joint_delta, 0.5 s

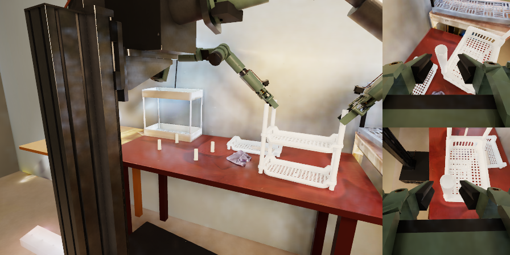R joints 98 -47 -53 -79 83 124 -89, 338 -543 274, -5 60 -80, 100 6 -2, 46. L joints 16 111 -17 -59 -38 52 -39, 480 -277 286, 36 -61 -70, -86 -51 0, 45. Camera -568 -495 429, 82 51 -24, 53 -85 1

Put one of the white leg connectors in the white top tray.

R524567524549531550496501 L586352533214621609355501
